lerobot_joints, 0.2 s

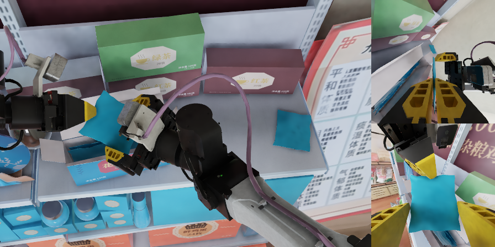R joints 28 90 60 14 -24 -22, 392 34 208, 58 77 -26, 81 -53 25, 86. L joints -1 110 106 -62 65 7, 416 90 239, 15 -91 -39, -50 -41 76, 4. Camera 15 -4 856, 50 -11 -86, -14 -99 4
{"right_j1.pos": 27.9, "right_j2.pos": 90.2, "right_j3.pos": 59.9, "right_j4.pos": 13.9, "right_j5.pos": -23.9, "right_j6.pos": -22.2, "right_grip.pos": 91, "left_j1.pos": -1.3, "left_j2.pos": 110.4, "left_j3.pos": 106.3, "left_j4.pos": -61.6, "left_j5.pos": 64.8, "left_j6.pos": 7.3, "left_grip.pos": 4}

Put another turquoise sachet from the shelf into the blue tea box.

{"right_j1.pos": 27.9, "right_j2.pos": 90.2, "right_j3.pos": 59.9, "right_j4.pos": 13.9, "right_j5.pos": -23.9, "right_j6.pos": -22.2, "right_grip.pos": 100, "left_j1.pos": -1.3, "left_j2.pos": 110.4, "left_j3.pos": 106.0, "left_j4.pos": -61.3, "left_j5.pos": 65.0, "left_j6.pos": 7.4, "left_grip.pos": 0}
